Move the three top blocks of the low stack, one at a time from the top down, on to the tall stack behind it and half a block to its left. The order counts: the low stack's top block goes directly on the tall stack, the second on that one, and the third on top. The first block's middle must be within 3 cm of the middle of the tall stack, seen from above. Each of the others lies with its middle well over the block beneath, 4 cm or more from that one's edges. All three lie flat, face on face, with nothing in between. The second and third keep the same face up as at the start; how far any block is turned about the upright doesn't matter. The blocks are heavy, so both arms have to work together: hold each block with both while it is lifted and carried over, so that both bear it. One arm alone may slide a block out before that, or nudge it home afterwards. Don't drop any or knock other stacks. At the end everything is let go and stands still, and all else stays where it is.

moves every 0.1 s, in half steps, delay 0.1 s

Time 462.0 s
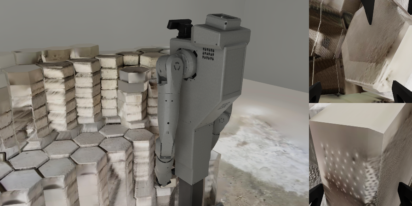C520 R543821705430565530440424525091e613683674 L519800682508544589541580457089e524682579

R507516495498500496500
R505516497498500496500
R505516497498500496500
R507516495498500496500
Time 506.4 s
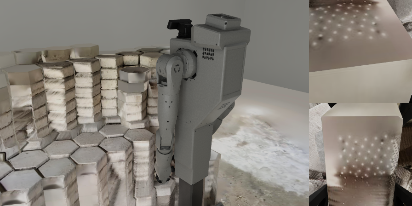C520 R534799709426567510438427527075e633671708 L517808698504545589546578458081e524682608

R547498506499498489515 L507484514508500496490
R573494506495498488500 L508484515508500496490
R590498508492494494500 L507488514
R625542516490490481500 L503490513503498497460
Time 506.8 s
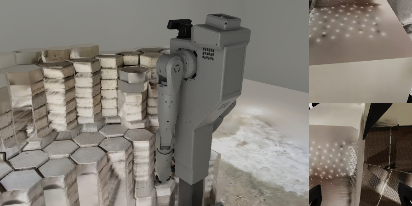C520 R529787710417555510448418523091e637668710 L517807698505543590545579459079e524682609

R500500500500500500500 L501492511501498498460
R500500500500500500500 L502494510501498498460
R521526494499502489500 L499496507
R521542491493500484500 L502496510
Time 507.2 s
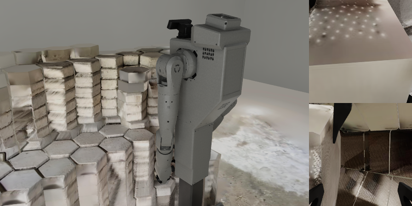C520 R523777711409541508461410520091e637667712 L517806698504543590547579460078e524683608

R538574485494500469500 L504496508
R567592476494500464500e506504487 L499496507
R587598471492500462500 L499496507
R590594477494500464500 L500498506
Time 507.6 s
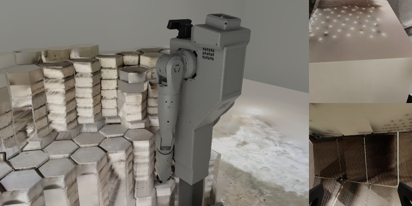C520 R514771713407535509467408520091e634668713 L518806698504543590546579460078e524683608

R590594479494500464500 L502498507
R586592481494500464500 L500498506
R586592481494500464500 L500498506
R569572480495498472500 L502498504
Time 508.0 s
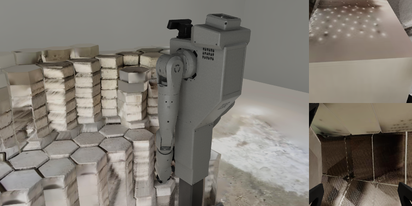C520 R517775711409540508462410521091e634668712 L518806698504543590546579460078e524683608

R546546489497498482500 L500498506
R522524502499500489500 L500498506
R517520504499500489500 L502498504
R515518504499500492500 L500498503
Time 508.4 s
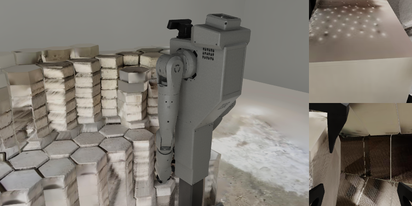C520 R522780709411545507457412522089e636668711 L518806698504543590546579460078e524683608

R515518504499500492500
R515518504499500492500
R530510502499500492500
R545504499501500493500
R566512503498498493500
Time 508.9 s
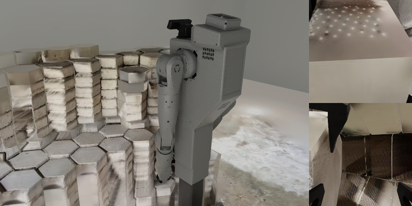C520 R523780709412547507456413522089e637668712 L518806699505542590546579460078e524683608

R578524503494494492500
R580536507492492491500
R565530516492492494500
R546532523491492495500
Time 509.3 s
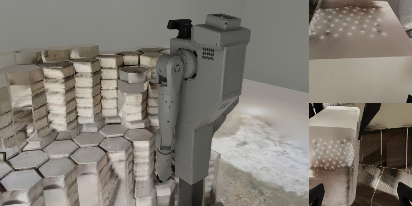C520 R538785710415553502449417524089e642665713 L518806699505542590547579460078e524683608

R535536527491490495500
R515522523496494499500
R500518521496494499500
R494520513492494501500
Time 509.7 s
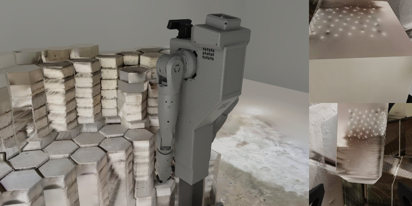C520 R548792717418557496444421525089e641665715 L518806699505542590547579460078e524683608

R493524512493492499500
R492512509
R488508505497496500500
R488510505494496500500
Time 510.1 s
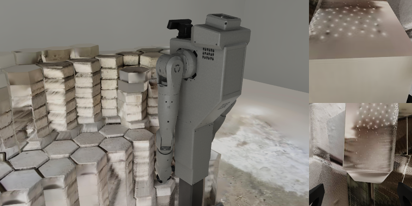C520 R549797720419558492442423526089e637666714 L518806699505542590547579460078e524683608

R483512504494494500500
R484508507496494502500
R482506506
R483506504497496500500
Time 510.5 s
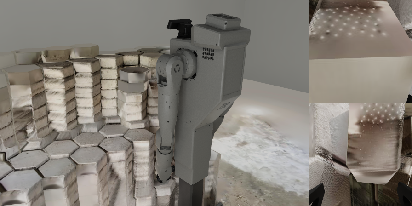C520 R548799721420559488440424527089e633668714 L518806699505542590547579460078e524683608

R486508501496496499500
R484504500
R486500498
R486496491
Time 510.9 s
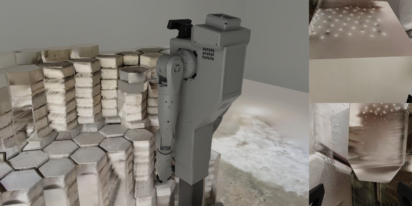C520 R548801724421559486439425527089e630669714 L518806699505542590547579460078e524683608

R489496491
R491496492
R489496491
R491498492
R493498496
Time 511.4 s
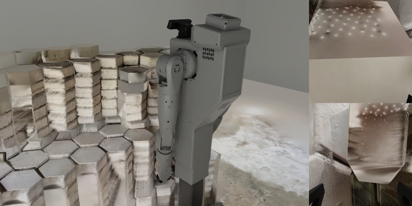C520 R547801723421559486439425527089e630669714 L518806699505542590547579460078e524683608

R496498499
hold
hold
hold
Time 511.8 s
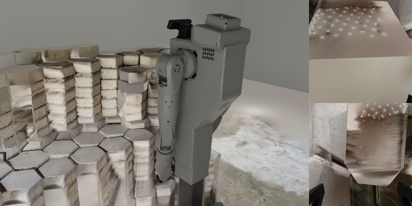C520 R547801723420559485440425527089e629669714 L518806699505542590547579460078e524683608

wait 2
R470498498498496506500
R442498498497492513500
R435498500497492513500
R434506492498496509500
R448516490
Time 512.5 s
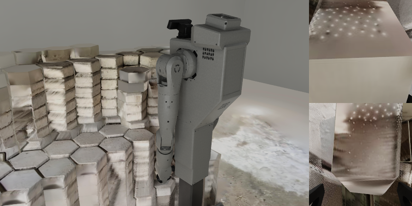C520 R539801723418553480443422526089e621672712 L518806699505542590547579460078e524683608

R466520490
R472516487
R478514489
R481514492
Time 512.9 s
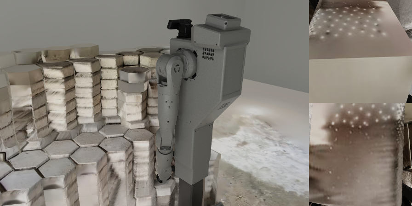C520 R533804721417553480444421526089e611675707 L518806699505542590547579460078e524683608

R478508492
R481504495
R484506494
R485508496
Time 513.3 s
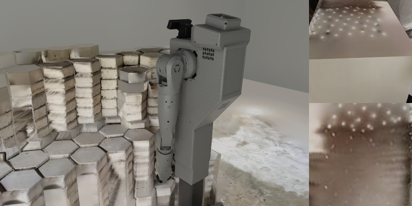C520 R530806721417553480444421526089e605677704 L518806699505542590547579460078e524683608

R484508494
R482504490
R488502495
R494500495
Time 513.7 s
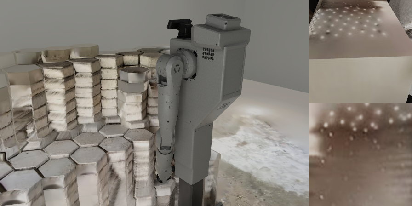C520 R528807720417553480444421526089e600678700 L518806699505542590547579460078e524683608

Re506500502
hold
R502502504
R502500507
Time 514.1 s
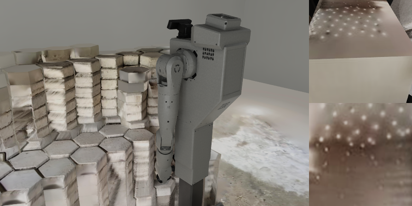C520 R527807719417552479444421526089e599678700 L518806699505542590547579460078e524683608

Re506500502
hold
hold
hold
